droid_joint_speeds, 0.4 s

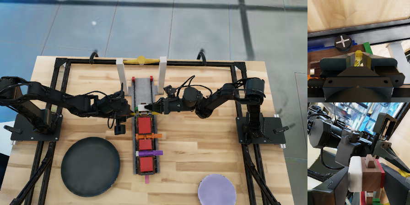R joints -14 113 37 77 -18 61, 60 13 155, -7 100 1, 45 4 -89, 37. L joints 13 89 35 9 -6 9, 58 86 70, 18 -69 -70, 98 8 17, 13. Camera -307 -1 1037, 40 -1 -92, 1 -100 2

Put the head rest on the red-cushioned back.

[0.05, 0.02, -0.02, 0.04, 0.05, 0.00, 1.00, 0.00, 0.00, 0.00, 0.00, 0.00, 0.00, 1.00]
